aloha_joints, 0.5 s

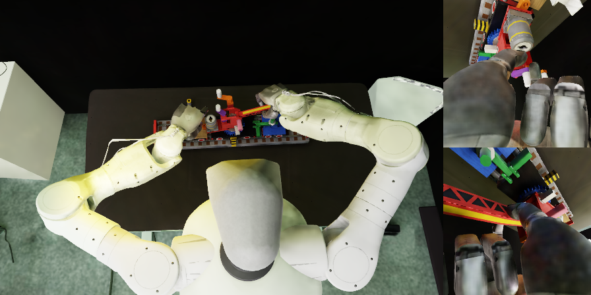R joints 118 -35 -44 96 -68 0 -22, 516 -116 184, 3 17 -98, -100 -7 -4, 13, tips -28 -86 195, -26 -105 196, -15 -76 99, 4 -80 92, 22 -87 79. L joints 95 -59 -19 115 -111 1 -27, 479 106 214, 35 -21 -91, 87 -30 40, 12, tips -30 93 190, -29 111 189, -12 79 97, 5 80 91, 24 86 80. Camera 3 52 1301, 32 -1 -95, -7 -100 -1
[1.664, -1.031, -0.332, 2.012, -1.931, 0.021, -0.469, 0.12, -0.030, 0.093, 0.190, -0.029, 0.111, 0.189, -0.012, 0.079, 0.097, 0.005, 0.080, 0.091, 0.024, 0.086, 0.080, 2.058, -0.619, -0.774, 1.673, -1.182, -0.008, -0.380, 0.14, -0.028, -0.086, 0.195, -0.026, -0.105, 0.196, -0.015, -0.076, 0.099, 0.004, -0.080, 0.092, 0.022, -0.087, 0.079]

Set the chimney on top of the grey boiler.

[1.613, -1.004, -0.227, 1.913, -1.794, 0.060, -0.455, 0.19, -0.031, 0.091, 0.192, -0.030, 0.113, 0.190, -0.012, 0.079, 0.097, 0.005, 0.080, 0.091, 0.024, 0.086, 0.080, 2.058, -0.619, -0.774, 1.673, -1.182, -0.008, -0.380, 0.04, -0.028, -0.086, 0.195, -0.026, -0.105, 0.196, -0.015, -0.076, 0.100, 0.004, -0.080, 0.092, 0.022, -0.087, 0.079]
